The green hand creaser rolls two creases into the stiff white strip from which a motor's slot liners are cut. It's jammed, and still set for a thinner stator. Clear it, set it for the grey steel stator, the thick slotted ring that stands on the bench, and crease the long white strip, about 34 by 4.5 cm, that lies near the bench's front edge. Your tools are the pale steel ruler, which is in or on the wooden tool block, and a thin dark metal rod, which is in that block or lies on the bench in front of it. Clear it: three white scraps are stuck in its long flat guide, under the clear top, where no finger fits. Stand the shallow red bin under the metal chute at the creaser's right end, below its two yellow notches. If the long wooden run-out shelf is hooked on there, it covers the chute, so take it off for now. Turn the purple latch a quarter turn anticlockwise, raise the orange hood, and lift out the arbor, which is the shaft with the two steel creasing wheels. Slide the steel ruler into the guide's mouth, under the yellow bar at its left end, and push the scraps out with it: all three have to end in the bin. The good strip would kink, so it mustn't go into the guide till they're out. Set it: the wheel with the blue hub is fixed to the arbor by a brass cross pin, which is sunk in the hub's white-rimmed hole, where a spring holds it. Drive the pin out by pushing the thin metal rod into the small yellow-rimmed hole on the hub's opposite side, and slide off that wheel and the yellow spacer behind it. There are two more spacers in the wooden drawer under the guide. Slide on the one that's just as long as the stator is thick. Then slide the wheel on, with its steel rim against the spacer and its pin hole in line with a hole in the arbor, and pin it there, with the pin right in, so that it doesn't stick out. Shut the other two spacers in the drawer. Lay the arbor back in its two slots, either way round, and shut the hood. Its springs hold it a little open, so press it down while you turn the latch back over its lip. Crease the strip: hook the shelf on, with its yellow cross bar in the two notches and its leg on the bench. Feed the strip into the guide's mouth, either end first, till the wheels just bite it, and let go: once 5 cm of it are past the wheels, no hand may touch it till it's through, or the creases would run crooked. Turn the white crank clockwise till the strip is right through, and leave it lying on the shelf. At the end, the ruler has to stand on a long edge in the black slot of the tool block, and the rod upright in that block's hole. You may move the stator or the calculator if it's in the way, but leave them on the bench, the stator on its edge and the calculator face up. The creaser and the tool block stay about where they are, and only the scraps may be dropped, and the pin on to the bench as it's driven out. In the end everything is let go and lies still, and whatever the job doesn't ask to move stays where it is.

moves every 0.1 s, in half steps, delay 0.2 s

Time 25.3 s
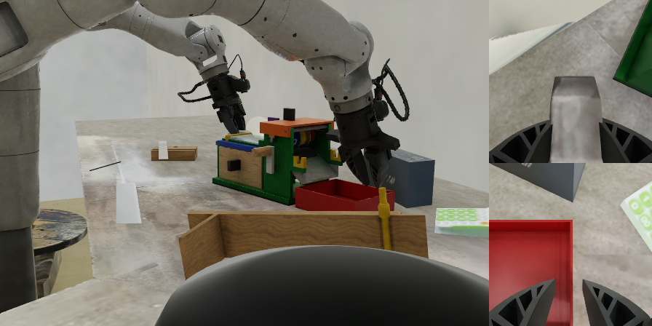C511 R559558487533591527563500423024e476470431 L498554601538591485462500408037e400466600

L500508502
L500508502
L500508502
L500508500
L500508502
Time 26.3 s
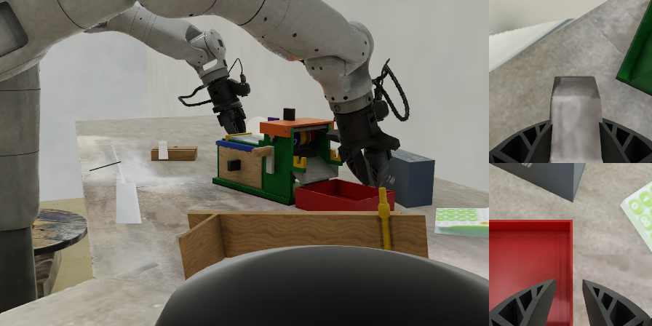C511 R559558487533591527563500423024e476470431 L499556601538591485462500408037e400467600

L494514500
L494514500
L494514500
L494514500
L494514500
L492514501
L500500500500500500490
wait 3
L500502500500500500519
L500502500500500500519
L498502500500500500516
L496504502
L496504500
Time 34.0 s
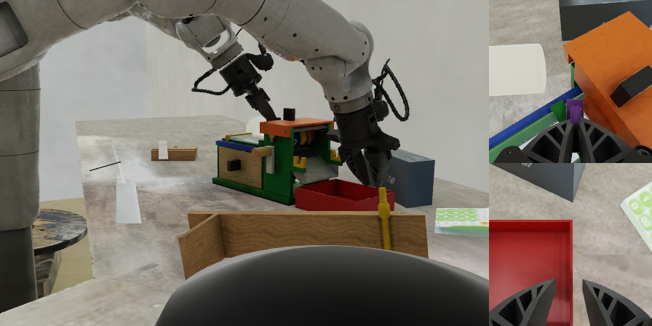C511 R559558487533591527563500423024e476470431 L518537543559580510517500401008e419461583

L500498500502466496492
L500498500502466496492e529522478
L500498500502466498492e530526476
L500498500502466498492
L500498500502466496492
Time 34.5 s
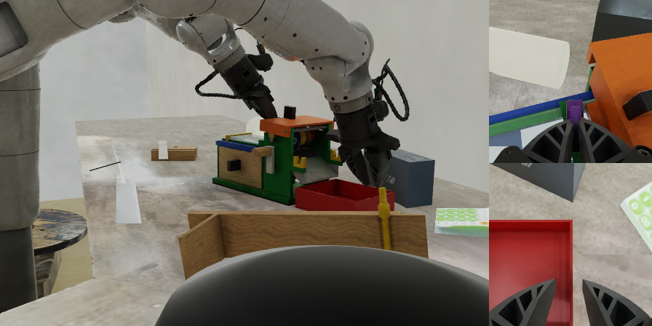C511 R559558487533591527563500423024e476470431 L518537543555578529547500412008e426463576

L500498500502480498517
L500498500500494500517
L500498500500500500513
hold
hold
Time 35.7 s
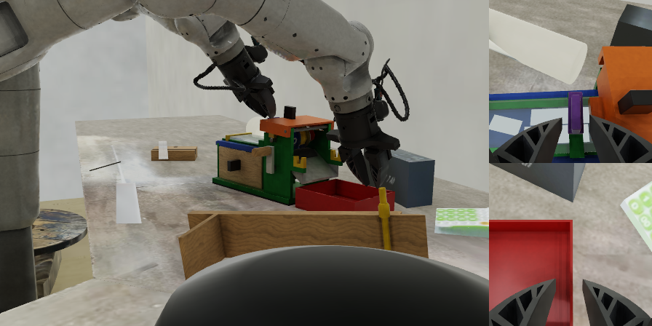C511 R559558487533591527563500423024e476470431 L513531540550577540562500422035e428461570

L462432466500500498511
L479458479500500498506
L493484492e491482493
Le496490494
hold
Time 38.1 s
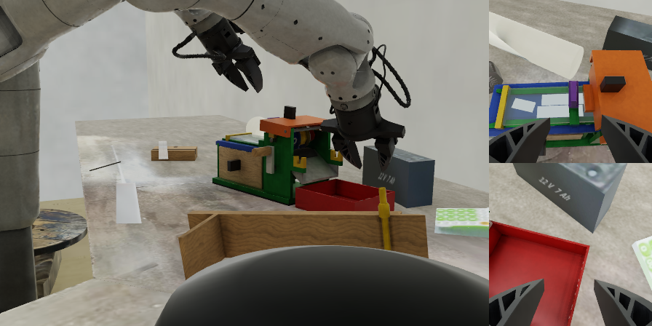C511 R559550488533579551584500445044e473469421 L505518534551577540562499422053e424453569

R502474494509468487500
R502476494509466487500
R504488494506482494500
R506498496
hold
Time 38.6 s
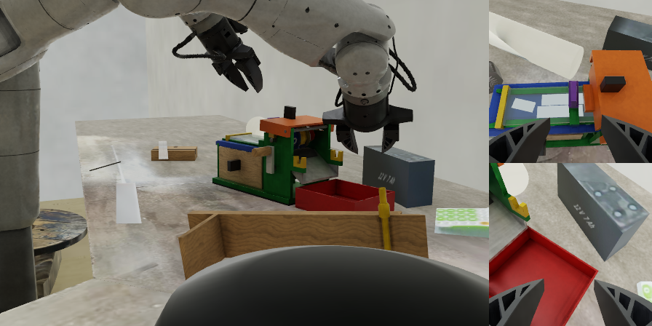C511 R558543488524571567596494472044e473471420 L505518534551577540562499422053e424453569

hold
R486482533500486496500e503494514
R447442610499454488500e507476550
R396406681495418480500e510458590
R357400696489400479500e503450612
R352424658485408479500e495456607
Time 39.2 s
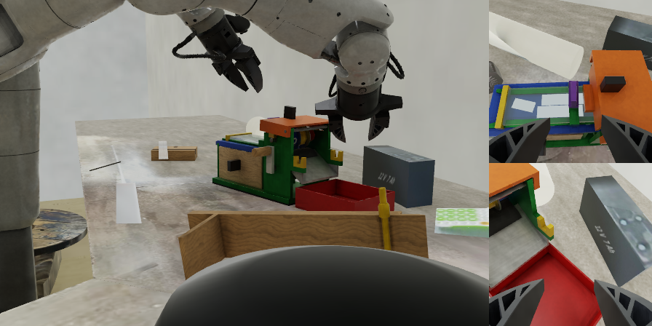C511 R551536502511570570599489496044e474469425 L505518534551577540562499422053e424453569

R398458593487440485500e491468571
R456484537493474492500e494486532
R494496506498494498500
hold
hold
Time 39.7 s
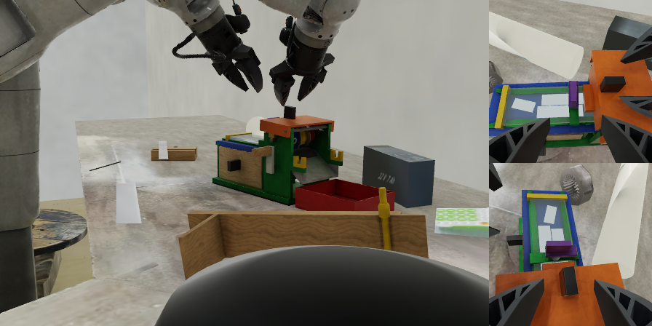C511 R526523529482577562585480549044e474461444 L505518534551577540562499422053e424453569

hold
hold
R497510508500500500488
R493520515500500500488
R491526517500500500492
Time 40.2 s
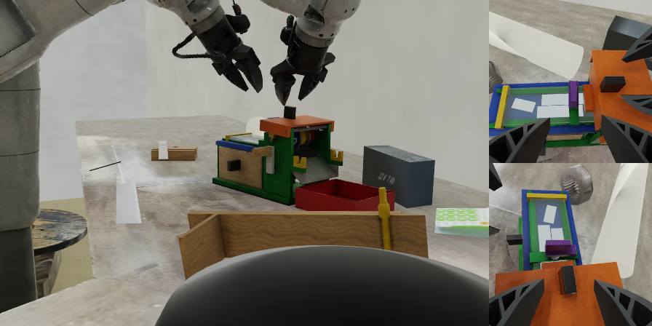C511 R526523529483577562585480549042e474461444 L505518534551577540562499422053e424453569

R491524517
R491524517
R493524515
R496514506500500500467
R498504502500500500467
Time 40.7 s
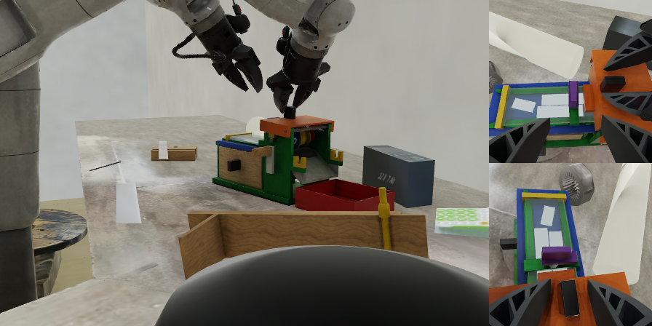C511 R524528533483576562585479549033e474462446 L505518534551577540562499422053e424453569

R500500500500500500481
R500500498500500500483
R500500498500500500483
R500500498500500500483
R505488492498500498490
R511476483496500496490
R522466472494500494490
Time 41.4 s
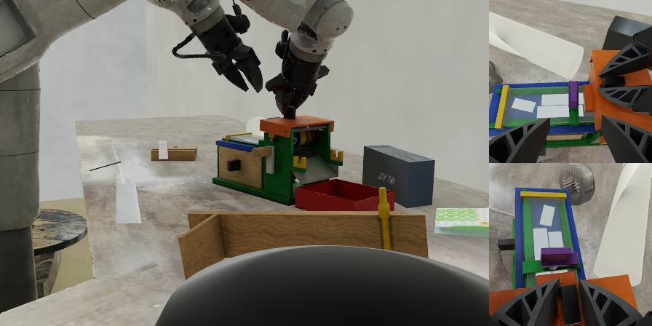C511 R524529534483576562585479549018e474463446 L505518534551577540562499422053e424453569

R530464464492502495490
R530474466492502495490
R528484468494502494490
R526492470496502494490
R528492468496502494490
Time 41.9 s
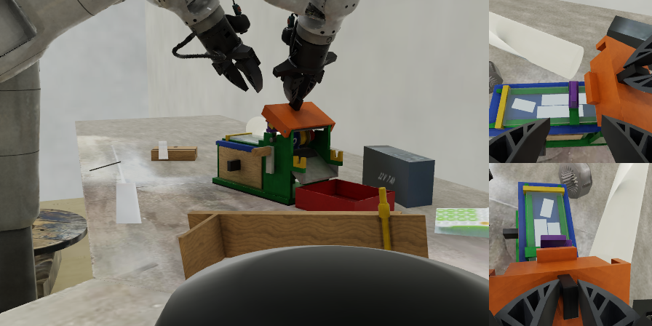C511 R528523528485579559584479550015e474461446 L505518534551577540562499422053e424453569

R528494468494502494490
R528500468494502494490
R528506470494502494490
R530508468494504494490
R530512466494504494490
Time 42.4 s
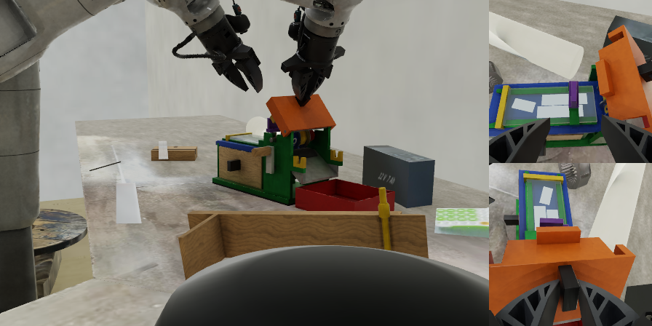C511 R532521523487581556583478551015e474461446 L505518534551577540562499422053e424453569

R532514466494504494490
R528514468494504494490
R526520472494504494490
R524526472494502494490
R526530472494502496490
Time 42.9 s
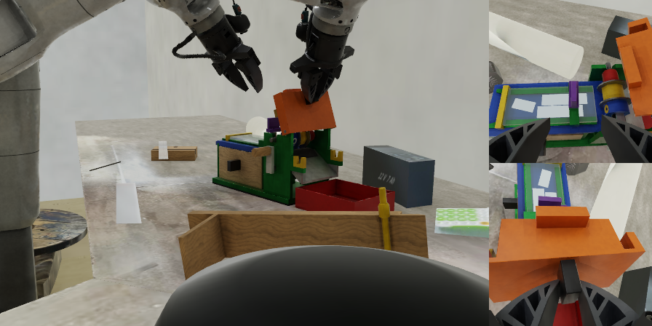C511 R536522518489584554582477552015e474462446 L505518534551577540562499422053e424453569

R522530474494502496490
R519530479494502496490
R517528481
R511520487
R506506494498502498534
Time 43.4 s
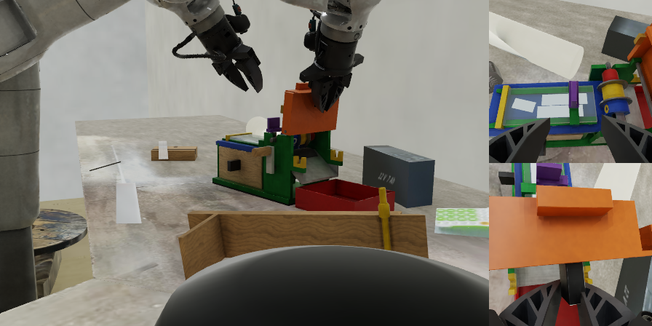C511 R541527512493586551582476552006e475464446 L505518534551577540562499422053e424453569

R504500496498500498534
R502500496498500498524
R502502498500500500506
hold
hold
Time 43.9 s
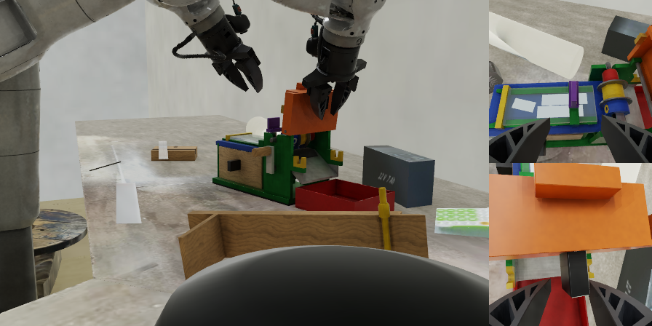C511 R542529511493587550582476552033e476465446 L505518534551577540562499422053e424453569

hold
R501468492500500500516
R503438486500500500516
R509418485502502498525
R507420485500502498517
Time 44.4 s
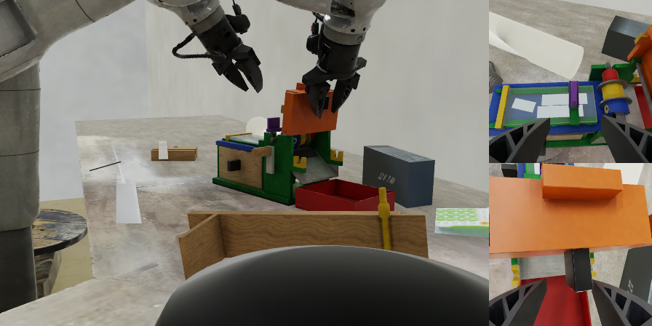C511 R542525510492587549582478553044e475465446 L505518534551577540562499422053e424453569

R505452492500502498509
R504482500
hold
hold
hold
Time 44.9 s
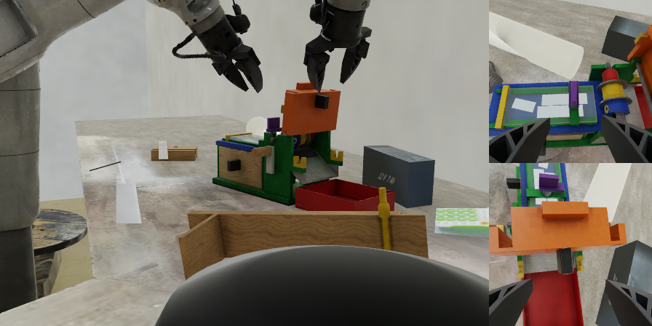C511 R543514508493587550582477552064e474462447 L505518534551577540562499422053e424453569

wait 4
R494508506498500494487
R489516513493502486487
R481518515491502487492
R481516513493500490500
R489520513496500494482
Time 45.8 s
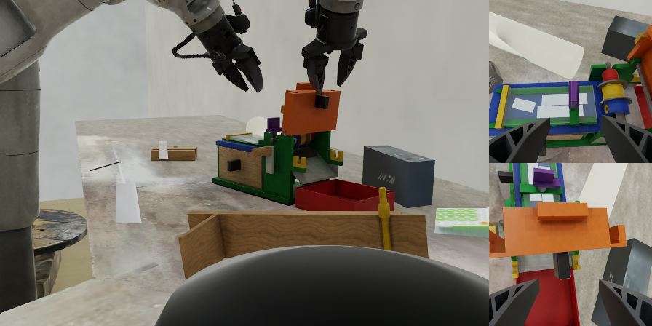C511 R542515510500588548581472551052e472458445 L505518534551577540562499422053e424453569

R493524513496500496482
R495528512496500496490
R495526514498500496500
R495526514498500496500
R495522512
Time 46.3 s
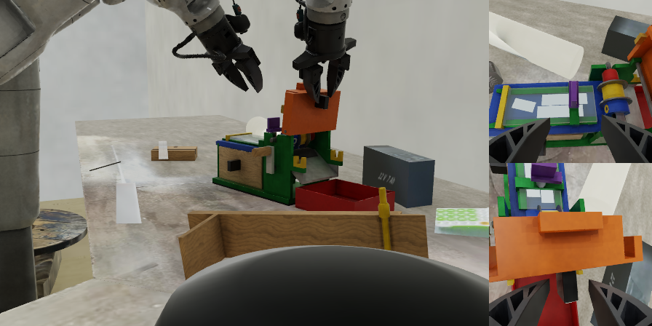C511 R540521513505589545580470551035e470454444 L505518534551577540562499422053e424453569

R496512506498500498465
R498506502498500498465
R498502502498500500479
R498502500500500500481
R498502500500500500481
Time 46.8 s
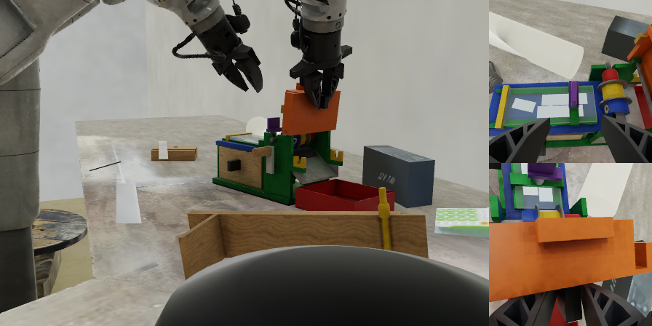C511 R540524515507590544580468551020e470454444 L505518534551577540562499422053e424453569

R498502500500498500481
R502506498507498508490
R504510494513500513490
R505514492517502515490
R505514492517500513490
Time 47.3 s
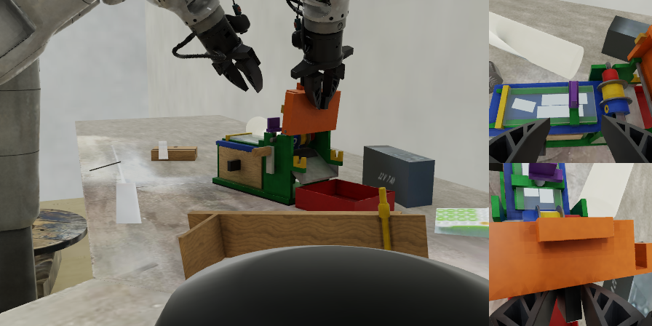C511 R540524514505589546580469551020e471456444 L505518534551577540562499422053e424453569

R507514491515500513490
R507516491515500515490
R504512494509500509517
R502510496502500502517
R500506500500500500514
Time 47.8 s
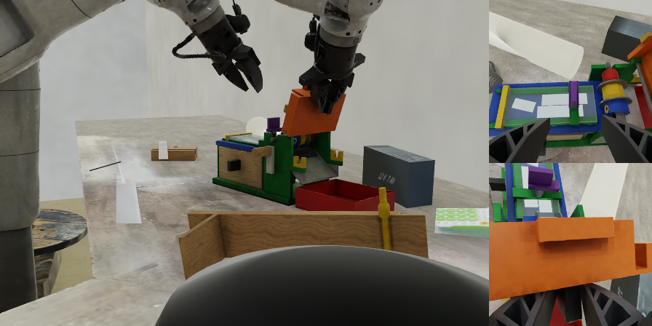C511 R542526513495581558584472547020e475463441 L505518534551577540562499422053e424453569

hold
hold
hold
hold
R501472492500500500516
R501446482500500500516
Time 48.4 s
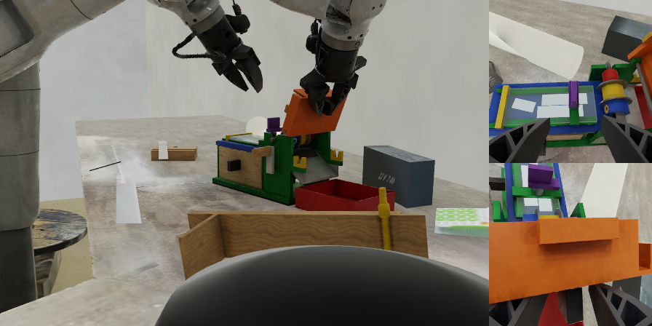C511 R542527513495581559584472546035e475464440 L505518534551577540562499422053e424453569

R505426480502500498523
R505428480502500498516
R505456490500502500509
R504484500
R498500504
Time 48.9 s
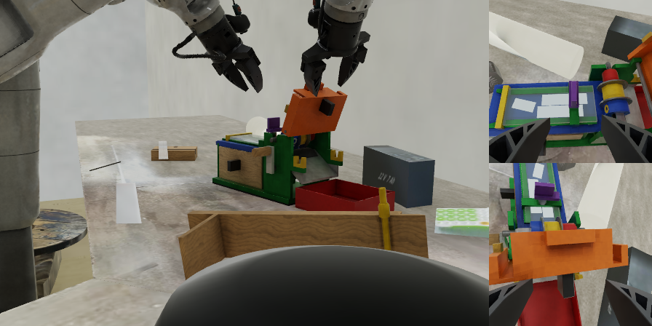C511 R542514508494581558584472547064e473461439 L505518534551577540562499422053e424453569

hold
hold
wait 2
L506494500503508486500
L512488501506516472500
L510486505508518467500
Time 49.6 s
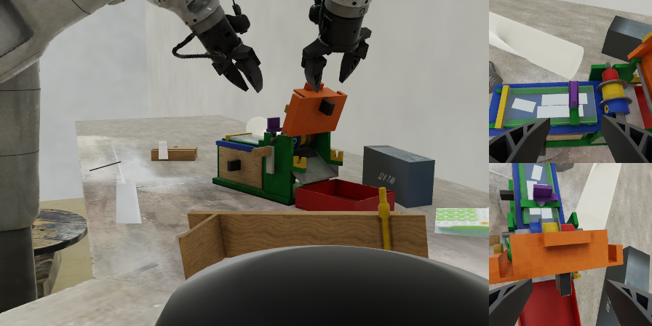C511 R542514508494581558584472546064e473461440 L506517534553575539561498421053e423452569

L511484507508518467500
L508484505508518469500e473482516
L509486507508518469500e475480512
L511482507510518467500
L509486507510518467500
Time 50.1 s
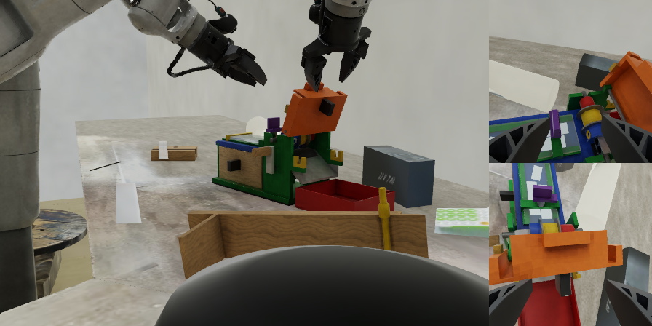C511 R542513508494581558584472546064e473461440 L509513534578554532545487412053e418450575

L508488505508518467500
L509488507508518469500
L509488507510518471500
L508488505512518471500
L508490505514520473500
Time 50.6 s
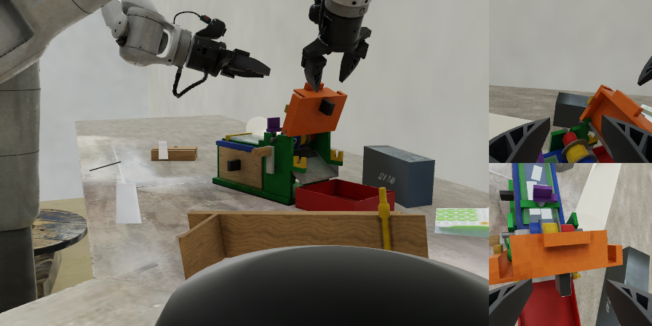C511 R542513508495581558584472546064e473461440 L513508534595524520524483404053e415449577

L510490505514522473500e501520520
L511488507516522475500e500528530
L511496511516520477500
L511492509519522479500
L513492509521522481500e490532537
